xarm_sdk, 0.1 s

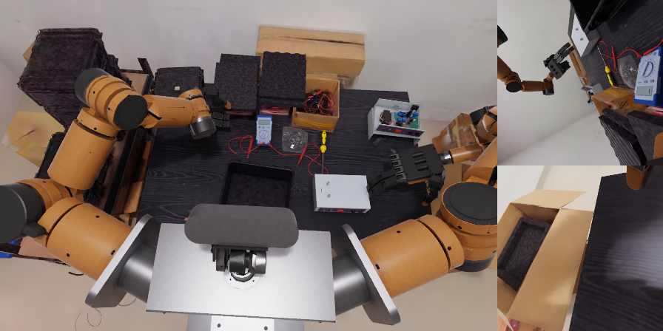R 272 -598 115, -42 -34 -84, -48 -71 52, 150, tips -94 -46 167, -184 -206 115, -158 -228 112, -37 -90 44, -18 -109 36. L 579 114 160, 19 -97 -17, -29 11 -95, 65, tips -98 71 152, -113 137 154, -89 156 152, -37 90 42, -18 109 35. Camera -141 -19 1194, 42 3 -91, 5 -100 -1
right.set_servo_cartesian([271.6, -598.3, 114.9, 148.1, 7.7, -38.7])
right.set_gripper_position(850)
right.move_thumb(-93.9, -46.2, 166.9)
right.move_index(-183.8, -206.5, 115.2)
right.move_middle(-158.0, -228.2, 112.3)
right.move_ring(-36.6, -90.0, 43.9)
right.move_little(-18.4, -108.8, 36.2)
left.set_servo_cartesian([579.4, 113.8, 159.8, -100.2, -14.7, -166.0])
left.set_gripper_position(364)
left.move_thumb(-97.5, 71.0, 151.7)
left.move_index(-112.6, 137.2, 153.6)
left.move_middle(-88.6, 156.3, 152.1)
left.move_ring(-36.9, 90.5, 42.4)
left.move_little(-18.2, 109.0, 35.4)

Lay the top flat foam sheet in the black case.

right.set_servo_cartesian([271.5, -598.3, 114.9, 148.1, 7.7, -38.6])
right.move_thumb(-93.7, -46.6, 166.7)
right.move_index(-184.0, -206.6, 115.1)
right.move_middle(-157.6, -227.4, 111.7)
right.move_ring(-36.9, -90.2, 43.4)
right.move_little(-18.4, -108.8, 36.4)
left.set_servo_cartesian([593.0, 112.3, 158.7, -100.2, -14.8, -166.0])
left.set_gripper_position(360)
left.move_thumb(-97.4, 70.8, 151.9)
left.move_index(-112.1, 136.5, 153.6)
left.move_ring(-37.2, 90.7, 42.1)
left.move_little(-18.2, 109.1, 35.5)
